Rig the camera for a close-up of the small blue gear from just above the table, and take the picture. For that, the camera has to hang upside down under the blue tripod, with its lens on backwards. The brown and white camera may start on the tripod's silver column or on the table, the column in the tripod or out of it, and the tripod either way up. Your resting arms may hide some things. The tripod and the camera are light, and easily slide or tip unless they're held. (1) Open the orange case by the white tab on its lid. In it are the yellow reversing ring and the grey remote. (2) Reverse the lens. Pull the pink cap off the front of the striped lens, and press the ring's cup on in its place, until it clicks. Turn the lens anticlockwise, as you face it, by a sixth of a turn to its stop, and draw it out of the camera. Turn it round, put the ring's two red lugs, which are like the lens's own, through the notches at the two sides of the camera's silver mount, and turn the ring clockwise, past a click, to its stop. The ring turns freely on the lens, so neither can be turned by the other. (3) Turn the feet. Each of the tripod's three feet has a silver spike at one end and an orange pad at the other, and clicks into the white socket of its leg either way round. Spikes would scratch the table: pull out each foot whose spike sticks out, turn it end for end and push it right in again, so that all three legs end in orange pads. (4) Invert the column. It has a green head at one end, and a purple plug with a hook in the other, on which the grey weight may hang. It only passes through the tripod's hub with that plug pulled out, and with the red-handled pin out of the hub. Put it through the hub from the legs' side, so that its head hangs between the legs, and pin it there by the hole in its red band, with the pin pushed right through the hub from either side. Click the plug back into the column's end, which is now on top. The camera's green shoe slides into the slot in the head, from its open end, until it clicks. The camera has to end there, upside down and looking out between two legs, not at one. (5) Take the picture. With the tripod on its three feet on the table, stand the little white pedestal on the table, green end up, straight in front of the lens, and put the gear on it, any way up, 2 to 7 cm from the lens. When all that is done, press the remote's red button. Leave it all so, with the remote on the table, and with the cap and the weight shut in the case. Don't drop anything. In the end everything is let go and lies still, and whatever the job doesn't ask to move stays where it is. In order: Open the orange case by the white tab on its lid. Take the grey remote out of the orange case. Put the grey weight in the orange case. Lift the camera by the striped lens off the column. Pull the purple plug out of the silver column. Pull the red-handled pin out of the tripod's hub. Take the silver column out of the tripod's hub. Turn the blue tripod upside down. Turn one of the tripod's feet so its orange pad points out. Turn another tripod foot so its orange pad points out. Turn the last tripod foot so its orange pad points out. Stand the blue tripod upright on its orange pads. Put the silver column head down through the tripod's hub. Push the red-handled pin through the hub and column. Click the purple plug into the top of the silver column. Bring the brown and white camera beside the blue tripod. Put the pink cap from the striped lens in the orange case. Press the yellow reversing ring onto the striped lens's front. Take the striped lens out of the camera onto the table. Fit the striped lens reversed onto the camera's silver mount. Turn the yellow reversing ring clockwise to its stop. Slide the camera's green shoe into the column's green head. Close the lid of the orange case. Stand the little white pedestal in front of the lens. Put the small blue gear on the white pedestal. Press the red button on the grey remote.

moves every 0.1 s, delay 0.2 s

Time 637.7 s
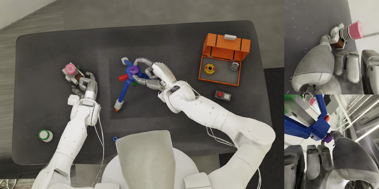C576 R495824358403524512490509401034e606810286 L427876364431532565568498573076e415832244

R501503500 L498501502
R501504500 L498501502
R501504500 L498501503
R501503500 L498500503e505504499
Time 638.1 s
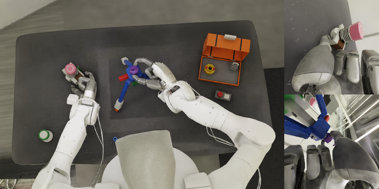C576 R495824358403524511490509401034e606810286 L426876365431532565568498573076e415832244

R501503500 L498500502e505504499
R500504500 L498503501
R500504500 L497502502
R501503500 L498500503
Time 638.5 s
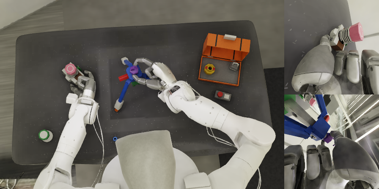C576 R495824358403524511490509401034e606810286 L425877366431532565568498573076e416833244

R501503500 L499500502
R501504500499500499520 L500500501500501500465
R501504500499500500520 L500500500500501500465
R500503500499500500513 L500500500500500500486
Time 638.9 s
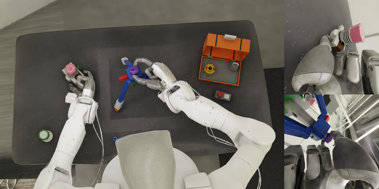C576 R495825358404524511490509401036e606810286 L424877366431532565568498573059e416833245

L500500500500500500486
L500500500500500500486
hold
hold
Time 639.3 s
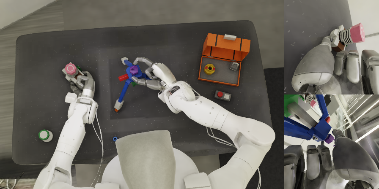C576 R495826358404524511490508401049e606810286 L424877366431532565568498573059e416833245

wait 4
R504496499 L500494499
R507493499 L501488499
R509493500 L500485499
R508493499 L501485499501500501490
R508492499 L501486499
R506495500 L500491499
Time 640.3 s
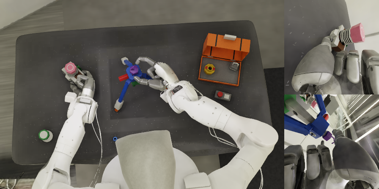C576 R498822357404524511490508401049e608808285 L425872366432532566569498573059e414832244

R505497500 L502492497502502500490
R505496499 L505491494503503501490
R506495499 L506489494503503501490
R506494499 L506489494503503501490
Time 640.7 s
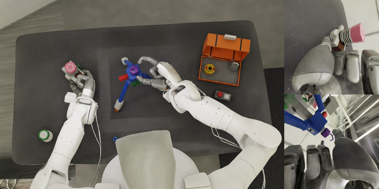C576 R500820357404524511490508401049e611807284 L426868364433530568571497571059e413831242

R506494500 L506489494503503501490e498501491
R506495500 L506489494503503502490e499501491
R506495499 L507489494503503501490
R504496500 L504492495
